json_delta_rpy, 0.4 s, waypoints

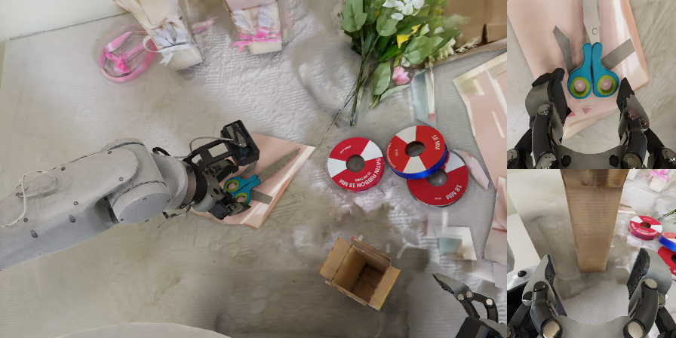R 147 -210 127, 58 80 -18, 81 -59 0, 91. L 363 67 23, 14 -27 -95, -89 -46 0, 57. Camera 122 -218 855, 31 27 -91, -5 -95 -30

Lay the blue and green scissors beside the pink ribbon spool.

{"right": {"position": {"x": -0.1, "y": 0.1, "z": 0.1}}, "left": {"position": {"x": 1.8, "y": 0.1, "z": 35.3}, "rotation": {"roll": -0.2, "pitch": -0.3, "yaw": 0.2}, "grip": 0.42}}
